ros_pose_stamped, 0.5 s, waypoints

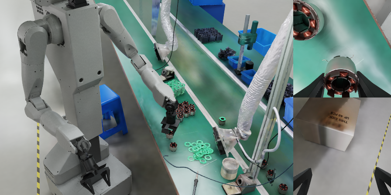R 603 -291 156, 80 -9 -59, 3 -98 18, 89. L 474 306 60, -1 0 -100, -90 -43 1, 44. Base. Camera 1448 -779 1317, -61 56 -56, 68 74 0
right_pose: {position: {x: 0.6028, y: -0.2905, z: 0.1562}, orientation: {x: 0.891, y: 0.053, z: 0.445, w: 0.076}}
right_gripper: {position: 0.0890}
left_pose: {position: {x: 0.4743, y: 0.3062, z: 0.0597}, orientation: {x: 0.846, y: -0.533, z: -0.005, w: 0.005}}
left_gripper: {position: 0.0435}
base: {forward: 0.0000, left: 0.0000, turn_left: 0.000}

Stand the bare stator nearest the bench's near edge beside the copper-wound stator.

right_pose: {position: {x: 0.6028, y: -0.2906, z: 0.1561}, orientation: {x: 0.891, y: 0.053, z: 0.445, w: 0.076}}
left_pose: {position: {x: 0.4743, y: 0.3016, z: 0.0400}, orientation: {x: 0.849, y: -0.528, z: -0.009, w: 0.004}}
left_gripper: {position: 0.0321}
